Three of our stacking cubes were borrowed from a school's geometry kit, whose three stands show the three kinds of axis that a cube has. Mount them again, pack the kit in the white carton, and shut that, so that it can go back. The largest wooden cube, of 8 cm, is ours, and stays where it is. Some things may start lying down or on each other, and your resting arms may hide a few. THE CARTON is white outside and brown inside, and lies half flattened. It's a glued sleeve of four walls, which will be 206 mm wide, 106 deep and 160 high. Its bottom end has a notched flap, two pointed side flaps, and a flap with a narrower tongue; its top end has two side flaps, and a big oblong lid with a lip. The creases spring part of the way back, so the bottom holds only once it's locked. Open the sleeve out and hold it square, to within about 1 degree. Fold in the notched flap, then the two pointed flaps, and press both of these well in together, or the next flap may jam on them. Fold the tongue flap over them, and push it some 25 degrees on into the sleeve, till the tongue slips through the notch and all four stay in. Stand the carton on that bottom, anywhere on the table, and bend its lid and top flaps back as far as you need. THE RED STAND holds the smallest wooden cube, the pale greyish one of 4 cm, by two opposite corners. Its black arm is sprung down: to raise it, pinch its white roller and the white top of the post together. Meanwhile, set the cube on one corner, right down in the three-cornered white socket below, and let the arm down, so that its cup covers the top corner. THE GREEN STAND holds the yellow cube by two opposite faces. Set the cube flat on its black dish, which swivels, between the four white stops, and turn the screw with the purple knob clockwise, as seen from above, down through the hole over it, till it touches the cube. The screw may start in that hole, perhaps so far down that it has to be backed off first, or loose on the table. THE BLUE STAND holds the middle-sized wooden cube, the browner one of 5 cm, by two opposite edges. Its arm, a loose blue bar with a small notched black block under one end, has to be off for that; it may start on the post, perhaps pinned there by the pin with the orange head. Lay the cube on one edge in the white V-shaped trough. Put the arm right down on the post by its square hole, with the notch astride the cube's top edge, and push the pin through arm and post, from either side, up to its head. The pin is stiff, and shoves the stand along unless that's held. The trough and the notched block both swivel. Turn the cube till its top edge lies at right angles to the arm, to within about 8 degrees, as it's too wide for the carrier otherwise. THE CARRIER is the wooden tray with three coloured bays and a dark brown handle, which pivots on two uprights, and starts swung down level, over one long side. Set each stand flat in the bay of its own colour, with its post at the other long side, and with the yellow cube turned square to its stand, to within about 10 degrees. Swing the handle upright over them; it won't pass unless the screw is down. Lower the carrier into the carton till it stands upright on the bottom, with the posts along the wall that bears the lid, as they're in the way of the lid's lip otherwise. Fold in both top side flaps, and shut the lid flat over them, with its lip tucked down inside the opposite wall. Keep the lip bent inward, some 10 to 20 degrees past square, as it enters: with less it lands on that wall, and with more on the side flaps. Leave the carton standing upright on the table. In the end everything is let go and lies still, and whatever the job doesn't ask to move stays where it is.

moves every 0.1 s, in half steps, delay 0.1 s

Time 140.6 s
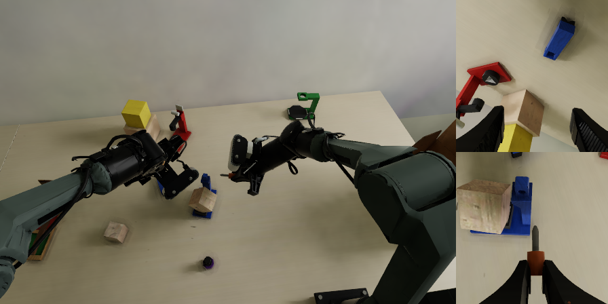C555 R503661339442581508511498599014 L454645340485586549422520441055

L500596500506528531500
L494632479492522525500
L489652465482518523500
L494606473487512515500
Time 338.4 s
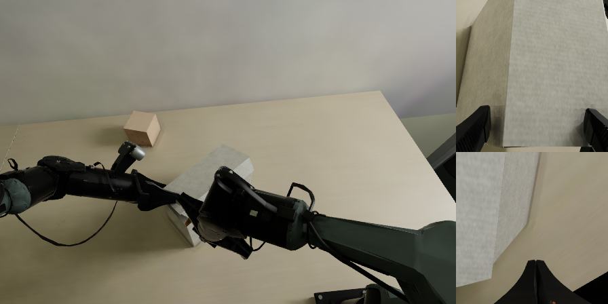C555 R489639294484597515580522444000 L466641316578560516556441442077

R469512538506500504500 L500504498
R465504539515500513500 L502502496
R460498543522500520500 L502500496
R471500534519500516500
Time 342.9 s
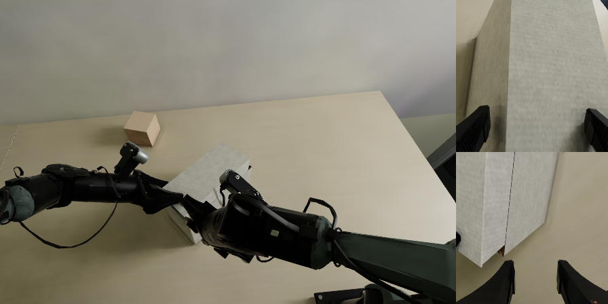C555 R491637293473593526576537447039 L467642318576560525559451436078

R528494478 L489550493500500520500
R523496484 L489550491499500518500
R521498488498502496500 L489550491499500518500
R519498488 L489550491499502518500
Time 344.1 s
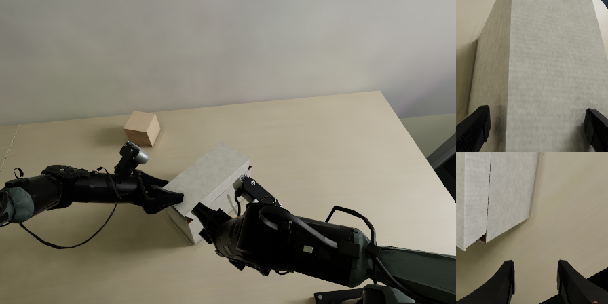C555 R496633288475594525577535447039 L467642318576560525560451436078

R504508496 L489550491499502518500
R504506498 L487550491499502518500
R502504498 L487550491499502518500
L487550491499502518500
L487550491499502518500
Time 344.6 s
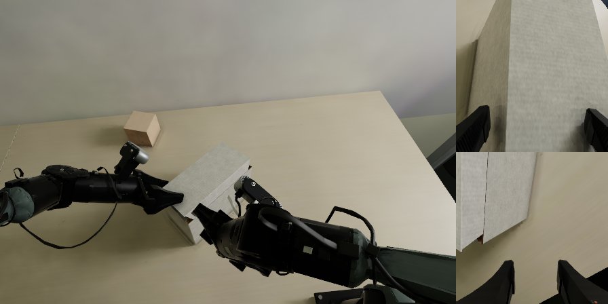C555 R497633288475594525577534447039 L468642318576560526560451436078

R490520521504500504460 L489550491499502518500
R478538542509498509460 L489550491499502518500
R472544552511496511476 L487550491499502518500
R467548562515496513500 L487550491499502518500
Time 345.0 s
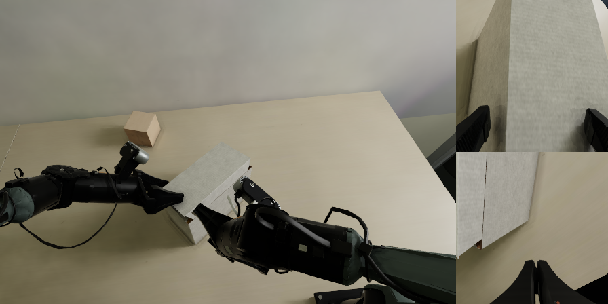C555 R495638291473593526577537448000 L468642318576560526560451436078

R465546565517494513500 L489550491499502518500
R467540560515496513500 L487550491499502518500
R468522550511496509500 L487550491499502518500
R469506542508498505500 L487550491499502518500
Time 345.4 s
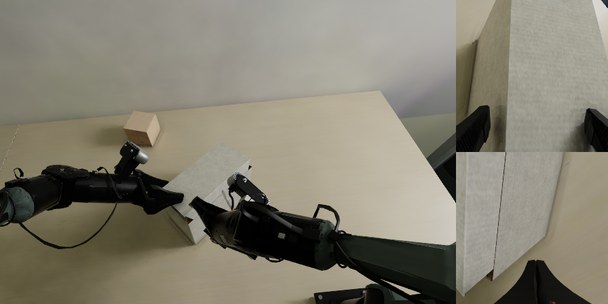C555 R491646299467589531575544451000 L468642318576560526560451436078

R471494534504498502500 L489550491499502518500
R471486532504498504500 L489550491499502518500
R474486528 L487550491499502518500
R478488522 L487550491499502518500
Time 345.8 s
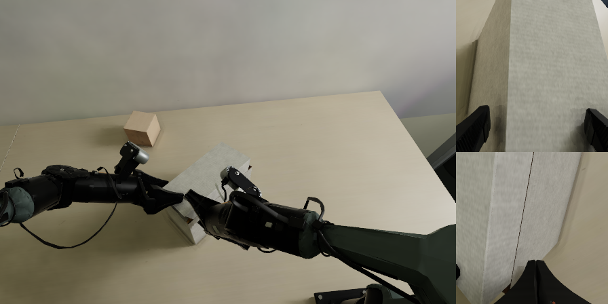C555 R487645303467589532575545453000 L468642318576560526560451436078

R480486520 L487550491499502518500
R482486521 L487550491499502518500
R484486519 L487550491499502518500
R484484521 L487542491499502518500
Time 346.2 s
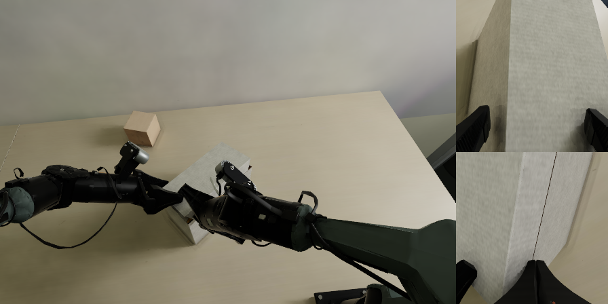C555 R485644305467589531576545452000 L468642318576560526560451436078

R478478526 L487536491499502518500
R478480526506500504500 L487536491499502518500
R480480524507500507500 L487538489499502518500
R478480524507500509500 L489540489499502518500
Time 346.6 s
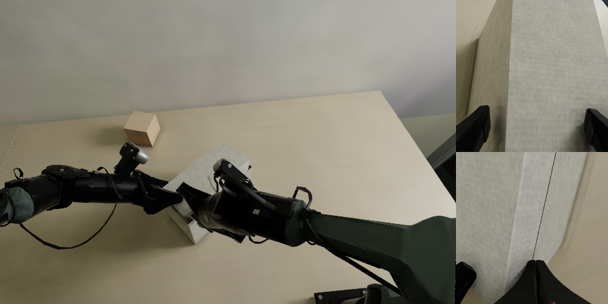C555 R485644305470591530577542451000 L467642318576560526560451437078

R478480524507500509500 L489540489501504518500
R478480524507500509500 L489540489499504518500
R478480524507500509500 L489540489499504518500
R480480522507498511500 L489540489499504518500
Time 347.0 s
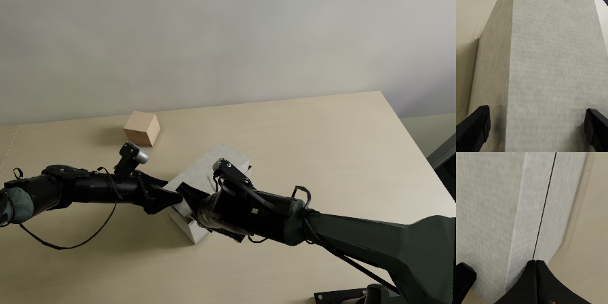C555 R485644305470591529577541451000 L467642318575560526561451438078

R480480522507498511500 L489540489501504518500
R480480522509498511500 L489538489501504516500
R480480522509500511500 L489540489501504516500
R480480522507500511500 L489540489501504516500
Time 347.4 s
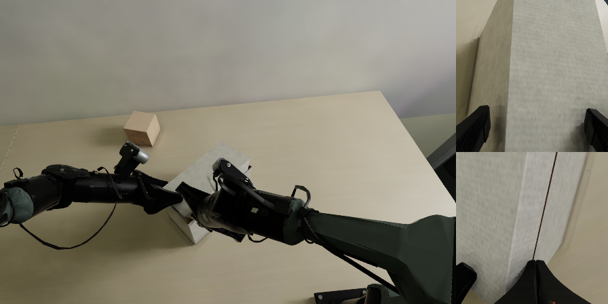C555 R485644305471591529577541451000 L467642318575561526561451438078

R478474524507500511500 L489536489501504516500
R474468528509500511500 L489530489501504516500
R474468528509500511500 L489532489501504516500
R476470526509500511500 L489532489501504516500
R478474524509498511500 L491532489501504516500
R478474524509498511500 L491532489501504516500
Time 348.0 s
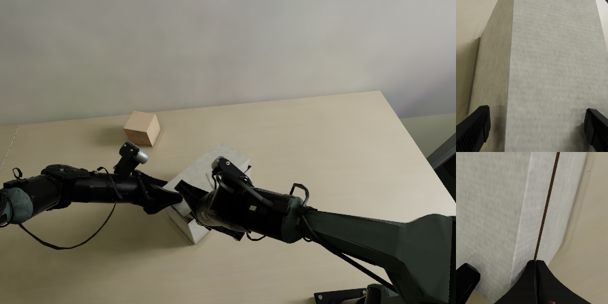C555 R485643306471591529577540450000 L467642318575561526561451438078

R478474524509498511500 L491532489499506516500
R476474524509498513500 L491534487499506514500
R476474524509498513500 L491532487499506514500
R476474522509498513500 L491534489501504514500
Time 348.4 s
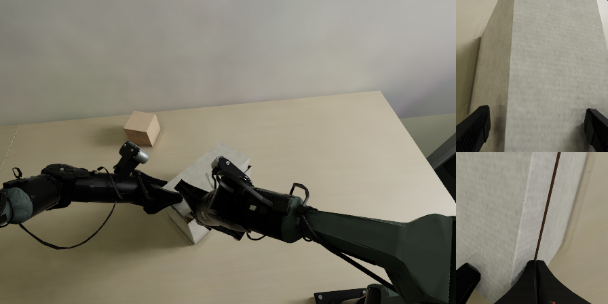C555 R485643306471591529577540451000 L467642318574562526562452438078

R478476524509500513500 L489534489501504514500
R476476524509500513500 L489534489501504514500
R474474526509500513500 L491530487501506514500
R469474530509500513500 L491528487501506514500
R471474530509500513500 L491528487501506514500
R472476528509498513500 L491528489499504514500
R476478522509498511500 L495522492499504510500
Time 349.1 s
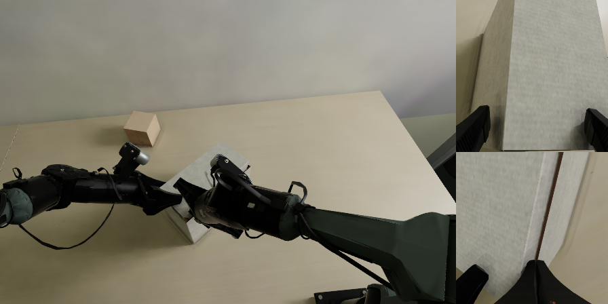C555 R484643307471591530577541450000 L466644318572564526563454437078

R478478520507498511500 L497518494499502508500
R478478518507498511500 L496516496500502506500
R478480518507498511500 L496516496500502506500
R481482516507498511500 L498520494500502506500
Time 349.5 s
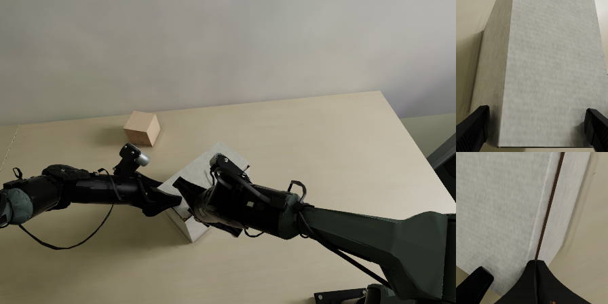C555 R484643307471591530577541451000 L466644318572564525563455437078

R483482515507498511500 L498526494500502506500
R483484513507498511500 L498532494500502506500
R485488511507500511500 L499536492498502506500
R485488511507500509500 L499532492496500506500
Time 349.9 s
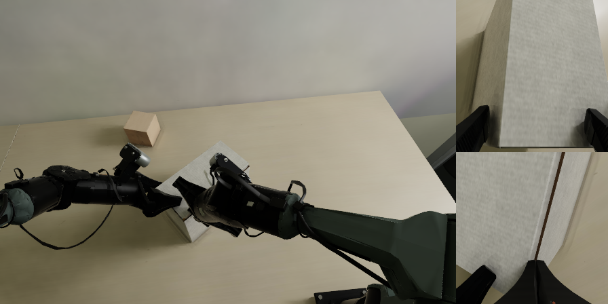C555 R483642308469590530576542452000 L466645318572565526563456436078

R491490507503500506500 L498524494496500506500
L498522494496500506500
R506502497 L498520494
R506502495 L498520494496500506500
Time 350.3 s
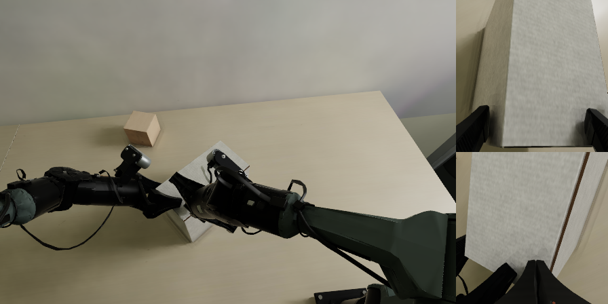C555 R481641310465588533575547453000 L466646318572565525563456435079

R506502495 L500522494496500506500
R504502496 L500520494
R504504496 L498520494
R504506496 L498522494496500506500
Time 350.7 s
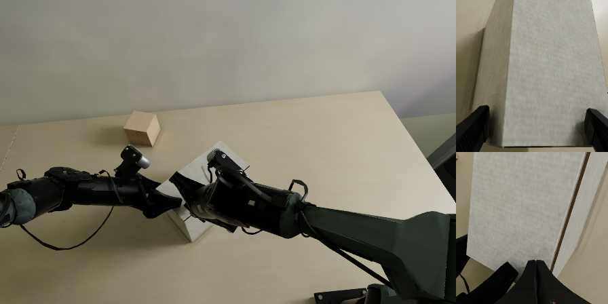C555 R481640310465588533575548453000 L466646318572565525563456435079

R506504497 L498520494
R504504496 L500520494
R504504498 L498520494496500506500
R502502498 L498520494
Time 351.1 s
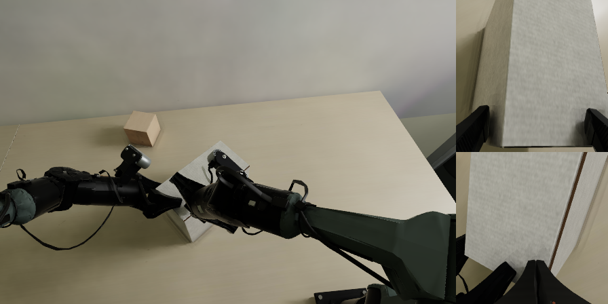C555 R481640309465588533575547453000 L466646318572565525563456435079

L500520494
L500520494
L500520494
L498520494
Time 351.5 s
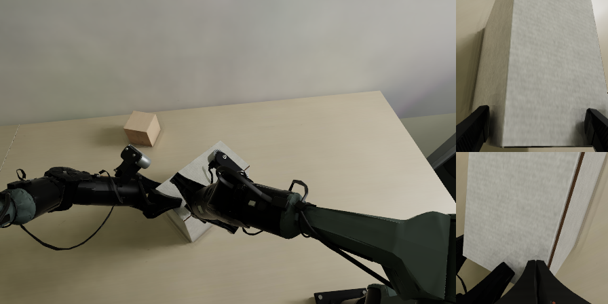C555 R482641309466588533575547453000 L466646318572565525563456435079

R518488479498502498500 L498530494
R533474459496506496500 L500540494
R533472459494508496500 L500542494
R544472457495506494540 L498540494498500506500
R556474458495502494540 L495540492495500508500
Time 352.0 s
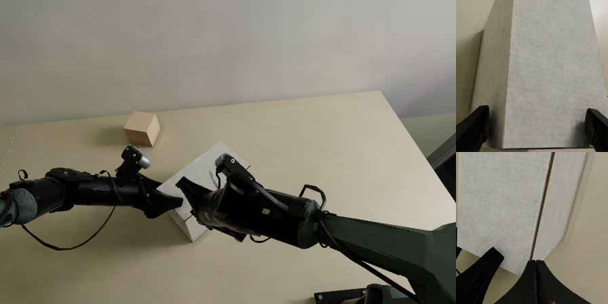C555 R487636303469590531574544449011 L466646318573563526561455435079

R553478462497502494540 L495538490495500510500
R555478460495502494540 L493538491495500510500
R560478457493502493540 L493538491495500510500
R555480460493502493538 L493538489493500509500
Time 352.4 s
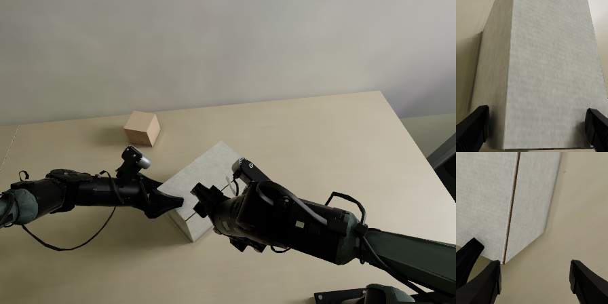C555 R496632297472591530575540448069 L467646318574562526561455435079

R560480459493500493521 L489514491493500511500
R562478457493498493507 L485490493495500512500
R557482461493498493500 L482482495495500512500
R534490475497500494500 L474456496503500512521
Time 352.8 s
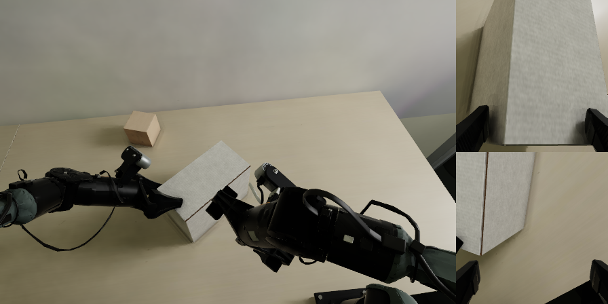C555 R506628291474593526576536446098 L466646317572565524562454437079

R515498487 L470432500509498511521
R502500496 L456418500523496514511
L444418497532494521500
L456440500529494516500
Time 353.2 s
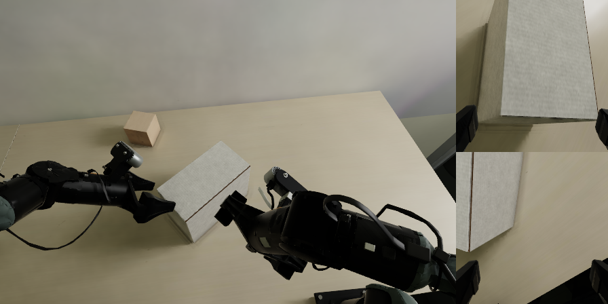C555 R509627288476594524577534446098 L459637314566570528565466431099

L456450498527492516500
L454454496525490516500
L454452498527490516500
L465462505521490512500
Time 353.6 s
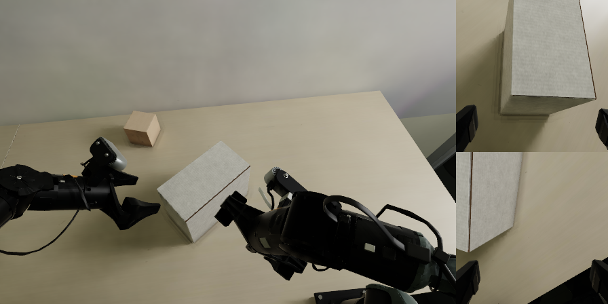C555 R509627288476594525577534446098 L453631311559572536566482427099

L471466506517492509500
L471468506517492507500
L473466506517490507500
L476468504516492505500
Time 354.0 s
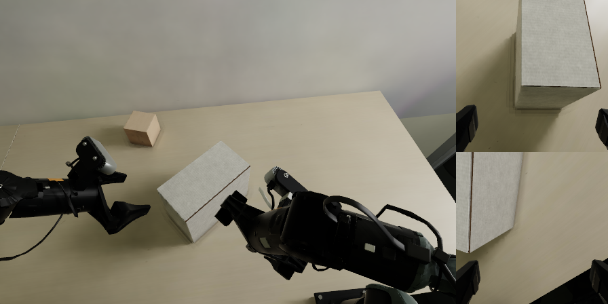C555 R509627288476594525577534446098 L450628310555572541567491427099

L479470506514492505500
L479472506514492503500
L482472505514492503500
L482472505514494503500
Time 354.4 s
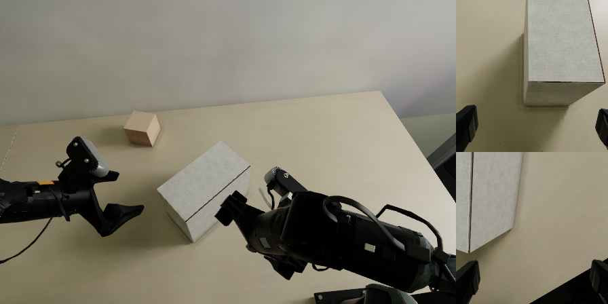C555 R509627288476594525577534446098 L447626309553572545568496427099

L486474505512494503500
L489480507510494503500
L493482507508494501500
L495482508506494498500
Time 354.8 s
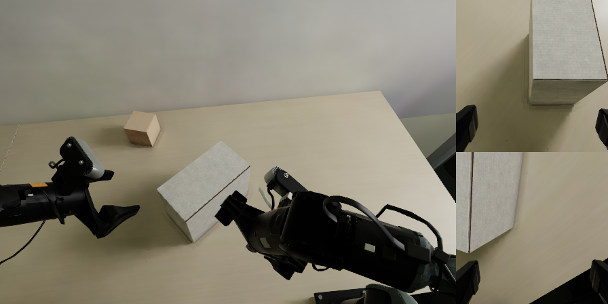C555 R509627288476594525577534446098 L446625309551572547568499427099

L495482510506494498500
L495482510506494498500
L495484510506496498500
L495486510504496498500
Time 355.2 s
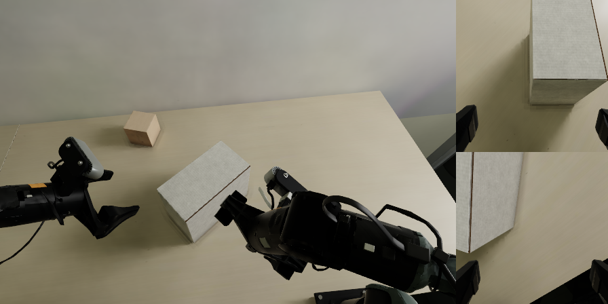C555 R509627288476594525577534446098 L446624309551571548569500427099

L497490510
L499492508
L500494504
L500496502
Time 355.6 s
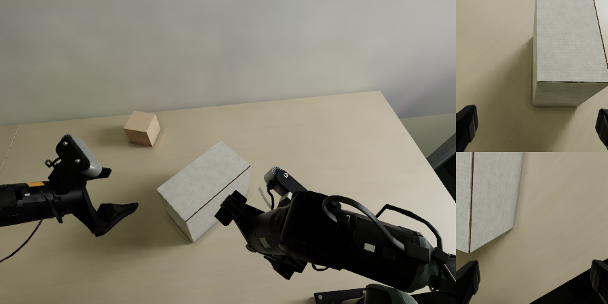C555 R509627288476594525577534446098 L445623310550571550570501428099

hold
hold
hold
hold
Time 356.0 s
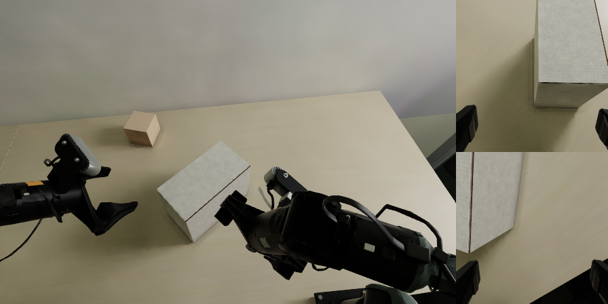C555 R509627288476594525577534446098 L445623310550570550570501429099

hold
hold
hold
hold
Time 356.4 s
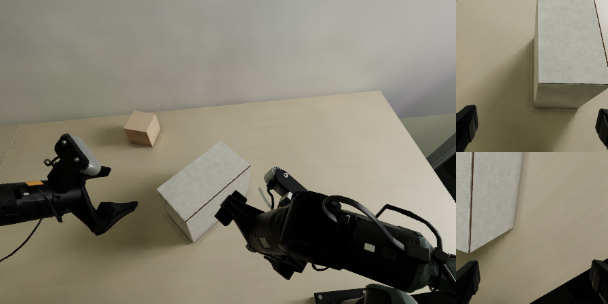C555 R509627288476594525577534446098 L445623310550570550570501429099

hold
hold
hold
hold
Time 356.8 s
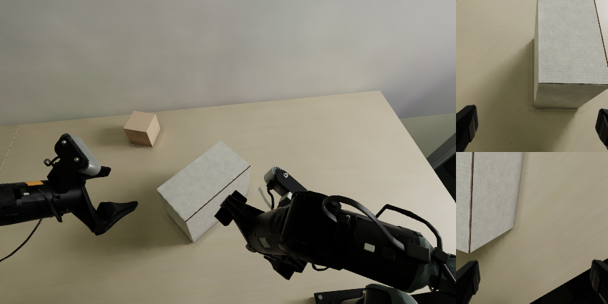C555 R509627288476594525577534446098 L445623310550570550570501429099

done
